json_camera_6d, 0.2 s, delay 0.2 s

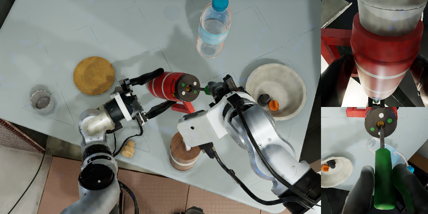R 100 -26 724, -18 -34 92, -48 -79 -38, 18. L 9 -43 873, 89 -46 6, -41 -84 -35, 59. Camera 937, 0 -30 -95
{"right": {"position": [0.100, -0.026, 0.724], "rotation": [-0.860, 0.510, 0.019, -0.478, -0.792, -0.380], "gripper": 0.018}, "left": {"position": [0.009, -0.043, 0.873], "rotation": [-0.211, -0.285, 0.935, -0.412, -0.841, -0.350], "gripper": 0.059}}

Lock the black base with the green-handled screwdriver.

{"right": {"position": [0.099, -0.025, 0.729], "rotation": [-0.861, 0.509, 0.018, -0.478, -0.794, -0.376], "gripper": 0.004}, "left": {"position": [0.009, -0.042, 0.873], "rotation": [-0.211, -0.285, 0.935, -0.412, -0.841, -0.349], "gripper": 0.046}}
